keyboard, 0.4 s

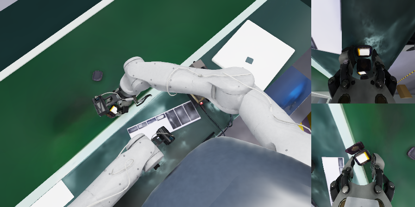R -166 961 321, -45 86 -23, -45 0 89, 50. L -22 1002 126, 5 100 5, 68 0 -73, 46. Camera 1017, 0 94 34, 100 0 0

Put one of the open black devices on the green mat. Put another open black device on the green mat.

R> x14 L> x11
